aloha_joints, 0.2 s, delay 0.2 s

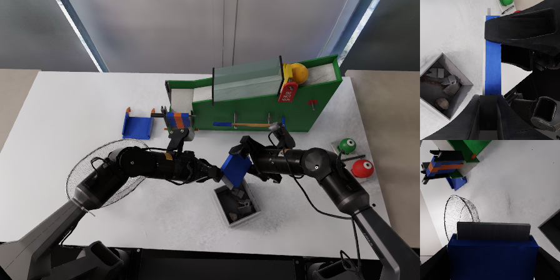R joints 26 76 -59 43 47 31, 269 -55 250, 29 65 -70, -35 -61 -71, 70. L joints -34 73 -60 -46 50 -1, 217 19 284, 18 -75 -64, -30 -66 69, 14. Camera 3 0 875, 46 5 -89, 6 -100 -2
[-0.601, 1.266, -1.042, -0.803, 0.881, -0.020, 0.14, 0.459, 1.334, -1.026, 0.745, 0.825, 0.537, 0.70]

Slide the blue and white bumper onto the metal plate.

[-0.599, 1.268, -1.043, -0.803, 0.884, -0.017, 0.00, 0.497, 1.313, -1.006, 0.726, 0.801, 0.581, 0.59]
